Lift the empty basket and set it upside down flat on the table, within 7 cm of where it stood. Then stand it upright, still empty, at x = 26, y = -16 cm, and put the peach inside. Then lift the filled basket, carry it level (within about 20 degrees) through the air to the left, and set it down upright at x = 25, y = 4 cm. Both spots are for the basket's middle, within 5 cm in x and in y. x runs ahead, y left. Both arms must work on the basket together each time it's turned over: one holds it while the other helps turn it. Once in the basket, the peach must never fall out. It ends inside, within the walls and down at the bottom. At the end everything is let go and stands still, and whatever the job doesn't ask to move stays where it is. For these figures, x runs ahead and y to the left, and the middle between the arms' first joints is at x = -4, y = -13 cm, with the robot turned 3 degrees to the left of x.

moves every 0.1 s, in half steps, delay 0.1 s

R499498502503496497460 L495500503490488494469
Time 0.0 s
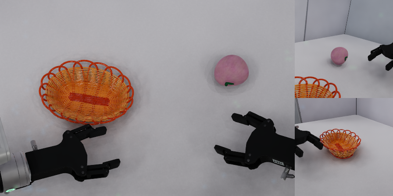C567 R533681310423547543550502586063e574612238 L483681304589531534540483410062e432617247

R497496505505492495460 L491500506479478491469
R495494505507490494460 L491500504476474487481
R495494505509488494469 L495498503476474487500
R497496503507488494481 L493500504476472487500
R497494505507490494500 L493500504477472489500
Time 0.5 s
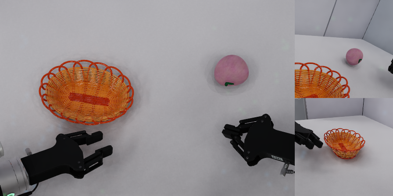C567 R532680311422548540544495590002e575611241 L481681306584531545554463425032e436618240

R497494505507490494500 L481500507476470487500
R495494505507488494500 L478500509477470489500
R497494505507488494500 L483502506475472489500
R497494505507490494500 L481502507477470489500
R497496505507490494500 L481502507477470489500
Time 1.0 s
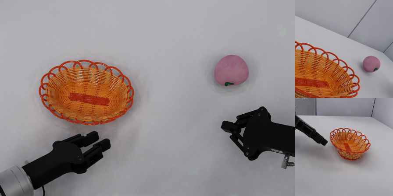C567 R531678313421549536535488593000e576609245 L479681307575533557564441451032e435618224

R497496505509488494500 L483502506477472489500
R497494505506488492500 L481502507477472489500
R497494505506490492500 L483502506477472489500
R495494505509490494500 L483502506477472489500
R495496503507490494500 L483500506477472489500
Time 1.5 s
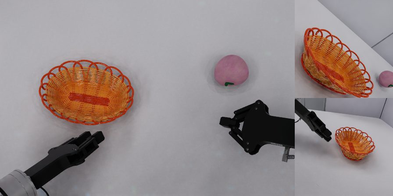C567 R530677314421551533525479595000e576607248 L475681309563540567565426482032e436616213

R497494505507490494500e511488514 L484502504477472491500
R497494505507488494500e512486516 L484502504475474491500
R500494510507490494500 L482504504475474491500e482488476
R498494509509490494500 L483502506477474491500e473488480
R497494507509490494500 L478504503477474491500
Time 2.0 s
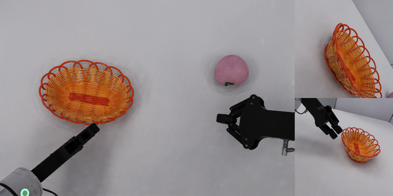C567 R529676315420553528515472595000e578605251 L473681311551549571556419517032e436613206

R497496505507490494500 L479502505478474493500
R497494507507490494500 L487502505478476493500e499496494
R497494505507490494500 L487500507480476492500e514500499
R497494505507488494500 L485500506480476492500
R497496505506488492500 L489500505477476491500
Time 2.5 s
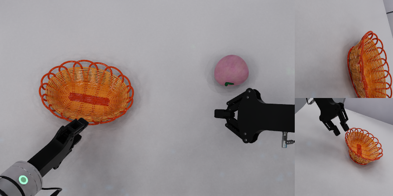C567 R528674317420555525505465594000e577603254 L468681312539560570539421547032e436612204

R497494507506490492500 L493500506477476491500
R497494505509490494500 L492498508477478491500
R499496502505494497500 L497498505489490496500
R499498502503494497500 L493498506489488496500
R497496503507490494500 L491500504479478491500e485508524
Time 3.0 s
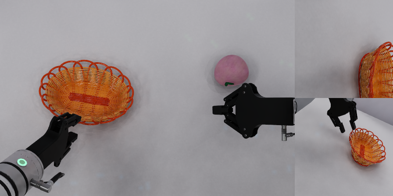C567 R527673318421557522497460592000e577601256 L466681313531570564520429567032e438614207

R499496504505492495500 L497496507489488496500
hold
Le488500503
Le486500503
hold
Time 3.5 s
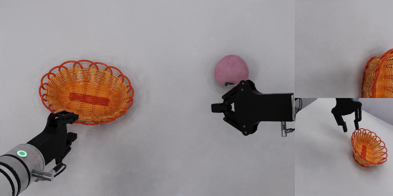C567 R526672319422559520492458590000e577600258 L465681313528573562513433574032e436615210

hold
hold
hold
hold
hold
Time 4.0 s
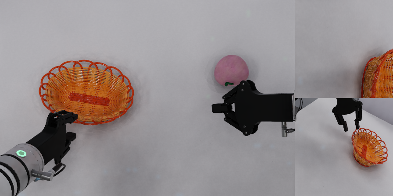C567 R527673319422559520492458590000e577600258 L465681314528573562513433573032e435615210

hold
hold
L505516513
L510530526
L516536531e481512543
L518532535500502500500e476510547
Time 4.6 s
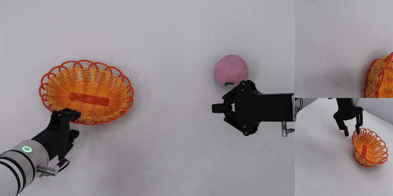C567 R527673319422559520492458590000e577600258 L467686317528574562512434574032e435616213

L505520521500506502468
L500504508500502500468
L498502500500500500481
L500502498500500500494
L500502498500500500494
